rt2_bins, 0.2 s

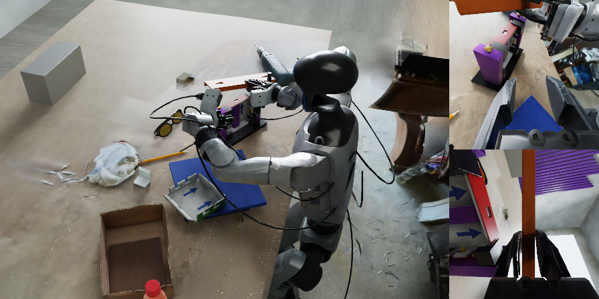R 300 -283 188, 96 -27 -12, 7 -19 98, 16. L 299 -105 175, -23 -85 -47, -96 12 25, 36. Camera -112 938 1047, 28 -70 -66, -93 -38 0

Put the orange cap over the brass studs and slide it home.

0 129 141 123 112 123 164 255 128 127 129 129 129 130 143
